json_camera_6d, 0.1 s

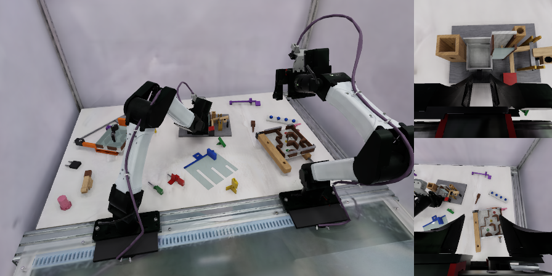R 292 -166 926, -19 -22 96, 98 -13 17, 88. L -43 -38 1148, -3 -11 99, 100 1 3, 40. Camera 727, 0 -77 -63
{"right": {"position": [0.292, -0.166, 0.926], "rotation": [-0.089, -0.968, -0.236, 0.977, -0.131, 0.166], "gripper": 0.088}, "left": {"position": [-0.043, -0.038, 1.148], "rotation": [0.015, -0.993, -0.113, 0.999, 0.012, 0.034], "gripper": 0.040}}

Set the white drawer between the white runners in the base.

{"right": {"position": [0.292, -0.166, 0.926], "rotation": [-0.089, -0.967, -0.239, 0.977, -0.131, 0.167], "gripper": 0.089}, "left": {"position": [-0.048, -0.035, 1.122], "rotation": [0.041, -0.996, -0.085, 0.997, 0.035, 0.071], "gripper": 0.040}}
